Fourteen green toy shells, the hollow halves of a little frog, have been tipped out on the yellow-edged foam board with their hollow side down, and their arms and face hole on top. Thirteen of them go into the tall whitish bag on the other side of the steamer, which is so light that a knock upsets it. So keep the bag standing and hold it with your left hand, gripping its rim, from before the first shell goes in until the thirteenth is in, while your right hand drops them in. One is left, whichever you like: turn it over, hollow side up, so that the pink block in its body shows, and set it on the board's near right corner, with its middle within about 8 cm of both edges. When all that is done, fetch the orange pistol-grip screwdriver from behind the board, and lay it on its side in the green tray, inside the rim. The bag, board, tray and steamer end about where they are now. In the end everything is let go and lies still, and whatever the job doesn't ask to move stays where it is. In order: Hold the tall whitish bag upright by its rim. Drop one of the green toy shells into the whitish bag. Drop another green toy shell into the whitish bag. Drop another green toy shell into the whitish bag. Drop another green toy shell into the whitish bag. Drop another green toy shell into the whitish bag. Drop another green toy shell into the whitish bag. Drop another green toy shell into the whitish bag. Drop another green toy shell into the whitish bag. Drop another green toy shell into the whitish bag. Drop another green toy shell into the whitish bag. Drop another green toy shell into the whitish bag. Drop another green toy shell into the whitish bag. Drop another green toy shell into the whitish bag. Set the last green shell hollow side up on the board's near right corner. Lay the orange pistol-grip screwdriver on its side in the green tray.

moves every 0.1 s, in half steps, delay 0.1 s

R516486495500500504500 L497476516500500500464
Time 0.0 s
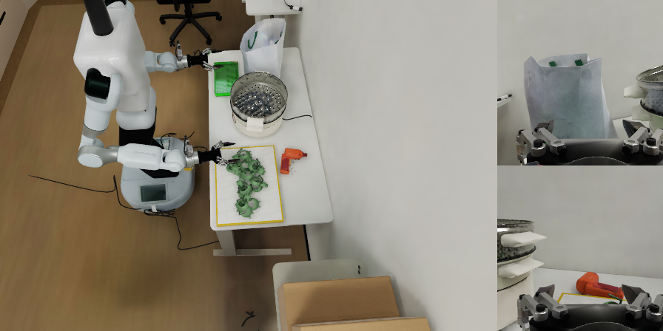C562 R492816435597510523523500403091e331782418 L470803575599506513511524403091e307777549

R535472493502500506500 L494450530500500502464
R549450488505500516500 L494412556497500508474e479480583
R549450486506498531500e553500444 L496390570495500514491e483476613
R545436484505496533500e563498437 L508372575499500516500
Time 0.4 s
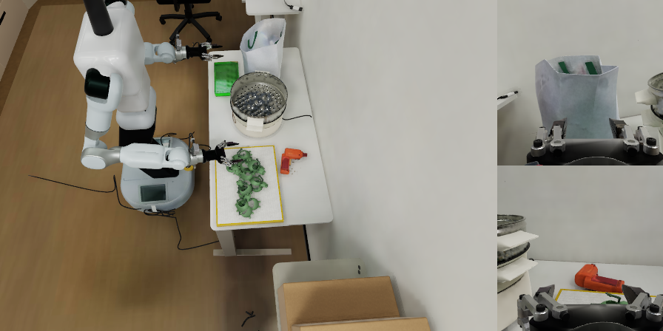C562 R498814433594526523522509403091e337783414 L469790585598515513510520403056e307776561

R542438481505496535500 L518374578497500518500
R530442474505498535500 L535374587494500520500e587528619
R521444470505498533500 L547380592494498522500e597466714
R503454466505498533500e577356291 L565388591496498522500
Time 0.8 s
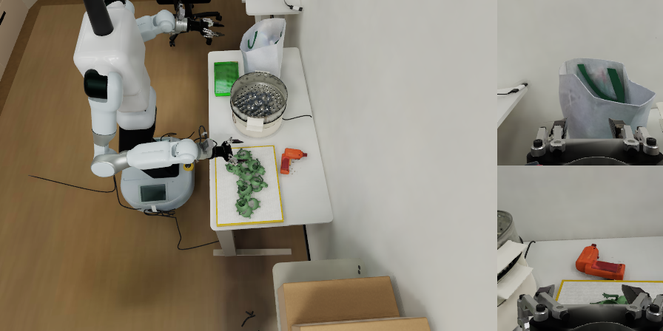C562 R502807431584547527519520404091e349780402 L473773599594531511507515401056e315774583

R479480464499494542500e582300280 L577408588496500530500e603264787
R463492459484500545500e584296324 L603432591493500538500e637236742
R458496452471504542500e586310373 L627438592493498540500e668230686
R459488461465504535500e585342421 L648458576493496538500e687212625
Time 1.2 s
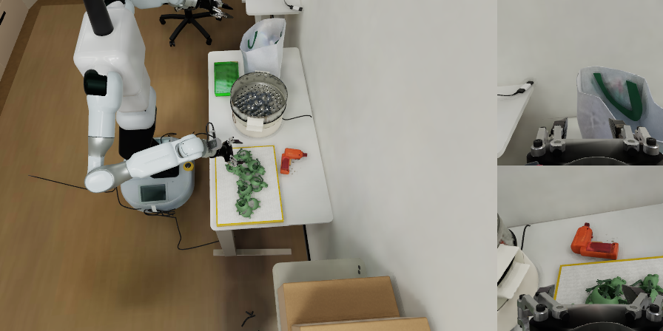C562 R496805424566571524509524403091e365750370 L488759613586551506503508400056e339734627

R463486467467506531500 L655474565495494532500e690204555
R464484469470506530500 L641518537498496528500e683246491
R468480471470506528500e579412486 L626540526500496522500
R469474465470508526500 L592548509499496516500
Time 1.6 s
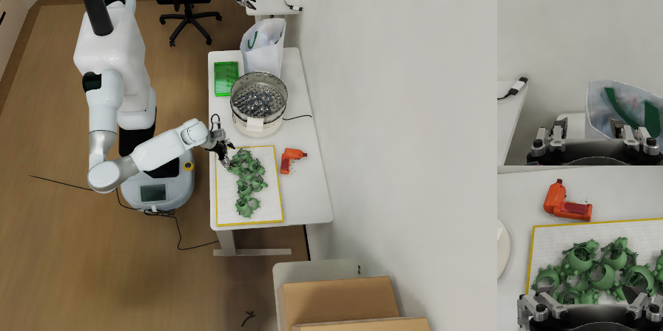C562 R486807418546589504500505400091e380729361 L518758618575566504503503400056e373689635

R465470463470510526500 L566542505499496510500
R465470465474508522500e550450502 L534524503e550474476
R470470470481506516500e534458503 L512506503e519480485
R493472483490502505500 L500500506
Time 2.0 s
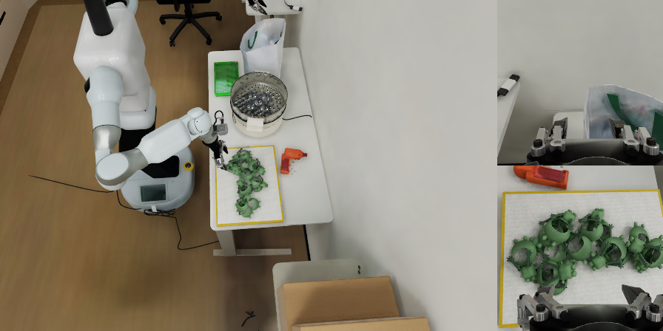C562 R477806412531594489495490401091e388721361 L526763618572570505504503400056e388679629

R506482495
R502494500
hold
hold
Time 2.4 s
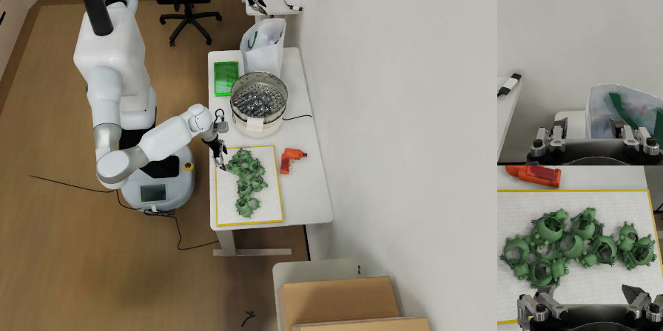C562 R477803411531594486494487401091e391718361 L526763619571570505504503400056e389678629

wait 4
R521500510502506500476 L512520499500500502475
R541500519504510500476 L524540500500498502475
R569516536510524499484 L540568503500498502482
R585530545514536497500 L552584506500498502495
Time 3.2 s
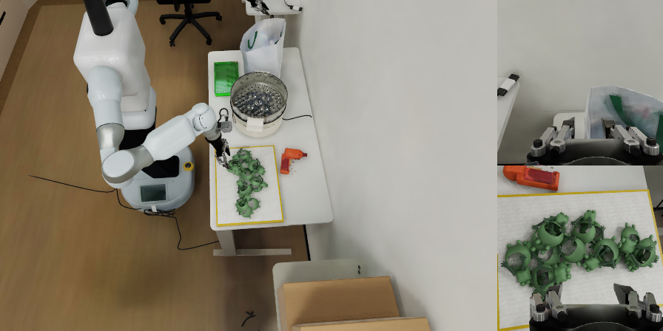C562 R482804412529595486488489401070e396721363 L530767618572570505505503400034e394679627

R586548549518544499500 L544572508
R582558551520548500500e582532549 L532554507
R573568544518544499500e572528548 L526534506
R569570538514540499500 L522528504
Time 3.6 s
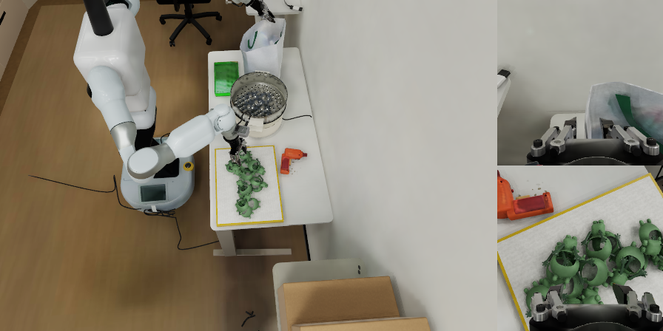C562 R497814420526596488456501410068e410729371 L539779619571570506505503400031e405682623

R550562530510526501500 L512516503500498500469
R532554527508512503500 L504508500500498500469
R515530513504506500500 L500504500500500500480
R506512504 L498504500
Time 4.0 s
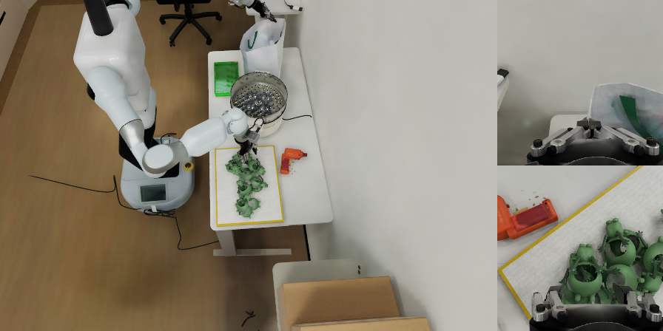C562 R506824425524597491442507419068e418734378 L541781620571570506506503400003e408684621

R502504500 L498504500
L498504500
L498504500
L498504500
L498504500
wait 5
R498522504498502498500
R496542506496502496500
R496560506
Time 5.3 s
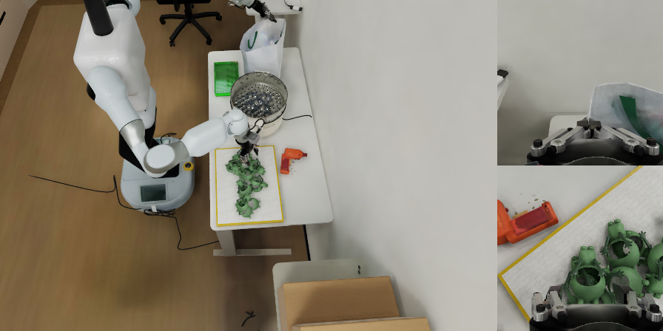C562 R507827425526596490441508420068e419736379 L541781619571570506506503400003e408684621

R504564498
R506550495
R502536498
R502518502500500502460
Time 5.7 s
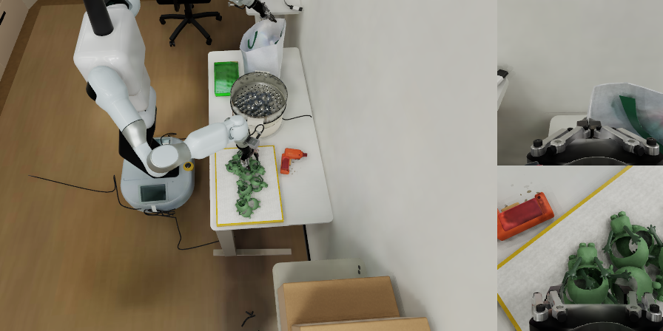C562 R508838425527596489441507420068e420739382 L541781619571570506506503400003e408684621

R500508502500500502460
R494506496500500502460
R492506495500500502460
R494482496500500502460
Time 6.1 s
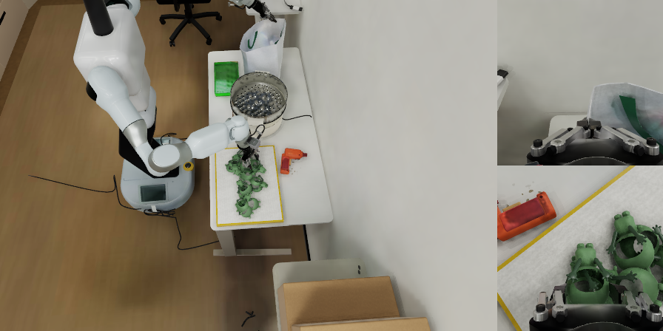C562 R509839426527596489441508420058e420740382 L541781619571570506506503400003e408684621

R496458494
R504416502
R511384511
R513388519
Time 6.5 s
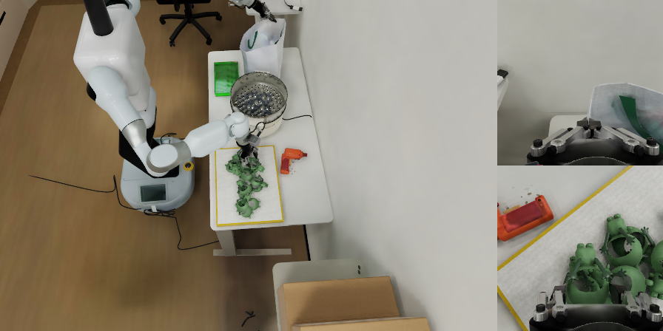C562 R507826426524596489440506420058e420736381 L541781619571570506506503400003e408684621

R510404521
R505446514
R505476506
R500494500
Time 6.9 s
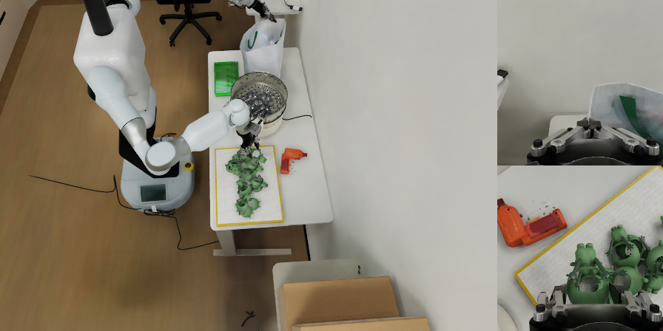C562 R509815428526596489441507420058e421733380 L541781619571570506506503400003e408684621

R500496500
R500496500
R500496500
R500496500
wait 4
R500474522500498498490
R501450542500496496490
R506428579503486488490
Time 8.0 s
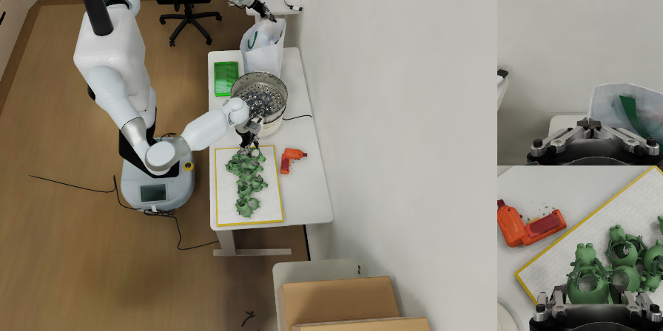C562 R508812430526596489441507420058e421732380 L541781619571570506506503400003e408684621

R506420601503478484490
R505424615502472480490
R504430619504470476490e527476516
R500440622504466474490e525476516
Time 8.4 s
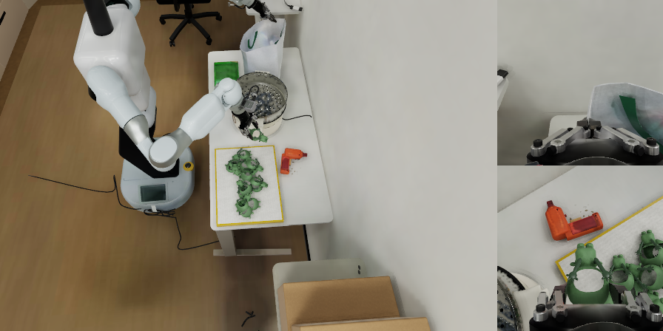C562 R509797449538592495454514412058e425730383 L541781619571570506506503400003e408684621

R503444617502466472490
R500452622504464472490
R498458626504462472490
R496464624502460472490
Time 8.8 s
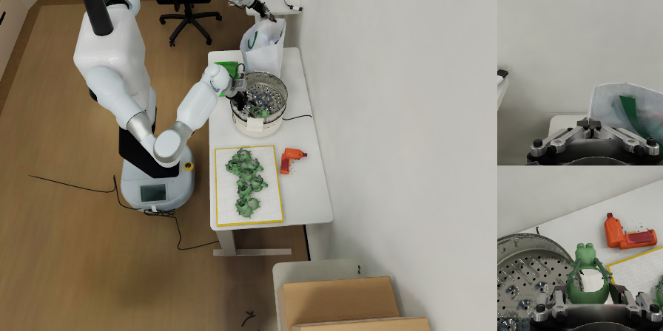C562 R512784475558581511484524404058e430728386 L541781619571570506506503400003e408684621

R494466626502460472490
R492470624504460472490
R492474626504458472490
R492482624502460472490
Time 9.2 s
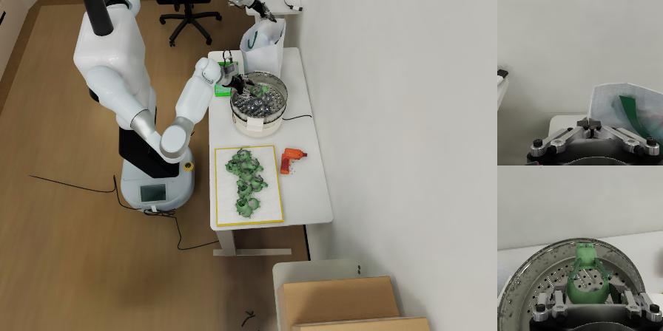C562 R513776500568566531517527405058e434730392 L541781619571570506506503400003e408684621

R492484624502460472490
R490488626502460472490e519534542
R494490622502462472490e518536546
R492496628504462474490
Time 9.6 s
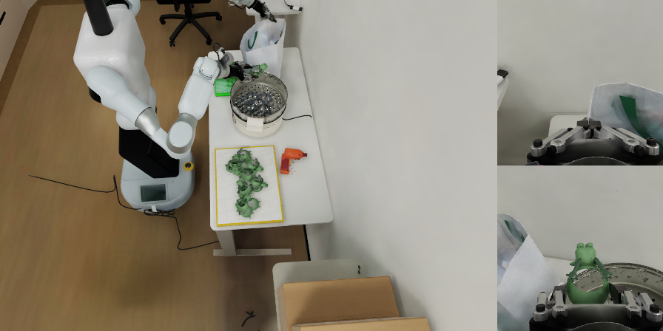C562 R512770526570549552548521415058e438733399 L541781619571570506506503400003e408684621

R494496626502464474490
R496498626502466476490
R498496630502466476490e526522572
R497498632502470478490e525526582
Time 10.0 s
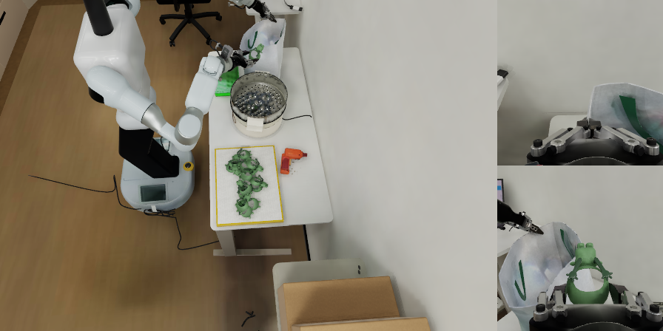C562 R512768548563537568569513429058e443736409 L541781619571570506506503400003e408684621

R495506634504472480490
R493508636503474482490
R496514630499478484490
R493510606501486490490
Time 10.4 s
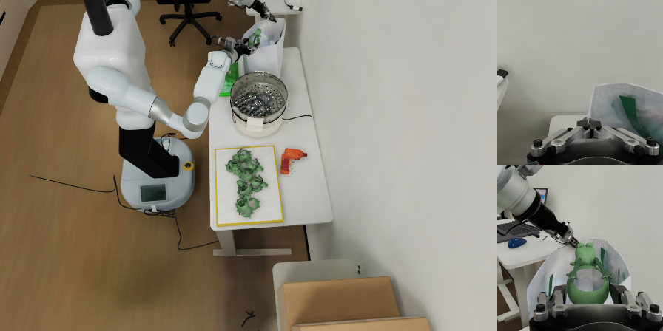C562 R512768574554527580582503443058e447740425 L541781619571570506506503400003e408684621

R493510582500494498490e502520572
R494510544498498500531e499520542
R492508519500498500531
R498508504500500500526
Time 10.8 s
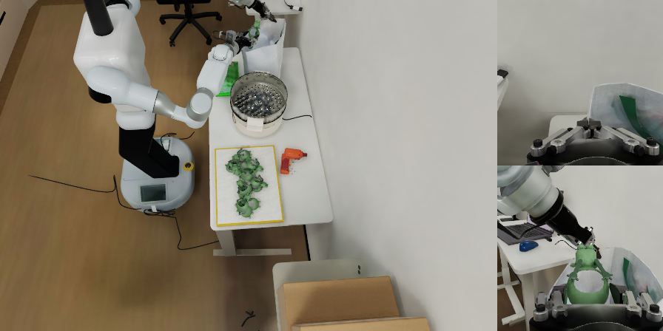C562 R511769587551525582585500447069e449741437 L541781619571570506506503400003e408684621

R502506500500500500509
R500506502
R500504502
R498504502
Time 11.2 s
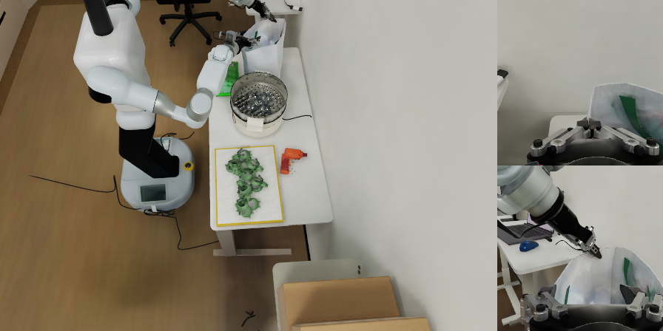C562 R512769587551525582585500447087e449742437 L541781619571570506506503400003e408684621

R498504502
hold
R498500472498500502488
R497498444498502502488
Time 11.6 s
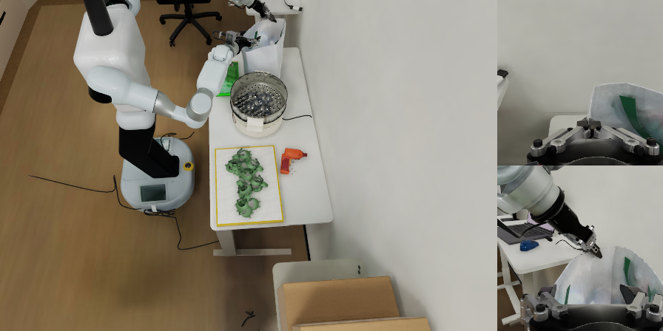C562 R511770587551525582585500447085e449742436 L541781619571570506506503400003e408684621

R496498401492502501491
R494502373486502503500
R497502357480502500500
R498502353478502500500e467472385
